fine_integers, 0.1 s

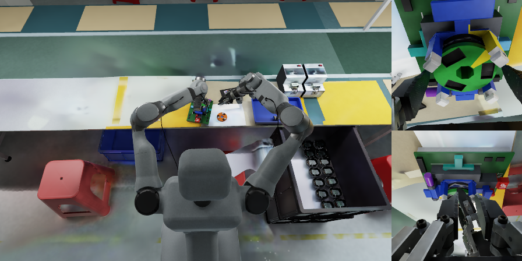R 633 -139 151, 15 59 -79, -97 23 -1, 22. L 669 -22 88, 36 -7 -93, 22 98 1, 78. Camera -160 26 1257, 47 -1 -88, -2 -100 0
63296,-13929,15109,-16034,20132,5314,2169,66884,-2230,8836,3112,27478,-469,7792

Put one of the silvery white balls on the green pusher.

63334,-14321,14474,-16290,20485,5003,2152,66302,-2142,9991,3113,27493,-485,7754
